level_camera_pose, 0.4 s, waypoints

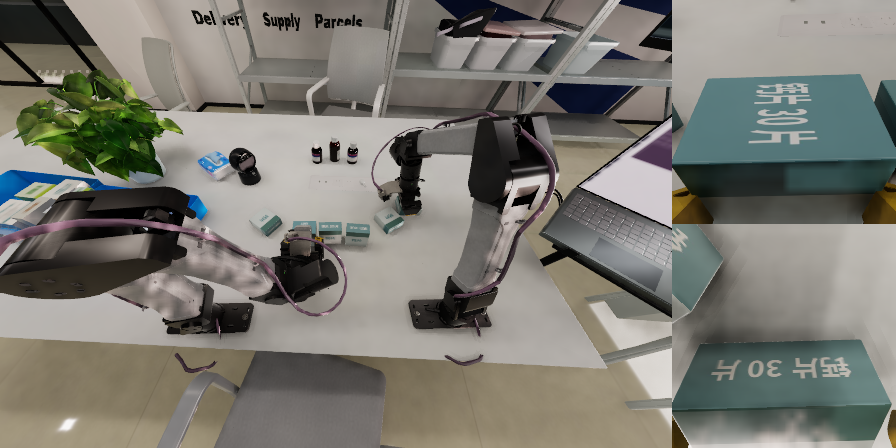R 262 515 465, 22 98 2, -2 -2 100, 87. L -90 498 292, -2 31 95, 100 1 2, 63. Camera 547, 1 82 58, 100 -1 0
R566629366522598502498498600087 L477625323498531595600501502063

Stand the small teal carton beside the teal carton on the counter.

R566630366521598502498498600087 L477625323498530595600501501056
